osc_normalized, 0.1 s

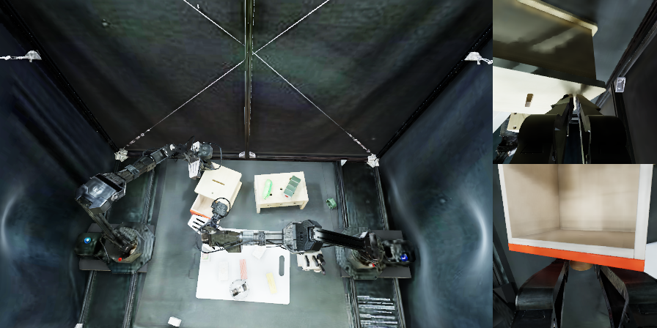R 103 176 55, 48 31 -82, -31 -81 -49, 24. L 322 144 120, 2 -68 -73, 100 3 0, 0. Camera -206 -7 1256, 44 1 -90, 2 -100 1

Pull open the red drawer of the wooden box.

[-0.011, 0.007, -0.001, 0.000, 0.000, 0.000, 0.73, 0.001, 0.002, -0.002, 0.000, 0.000, 0.000, 1.00]
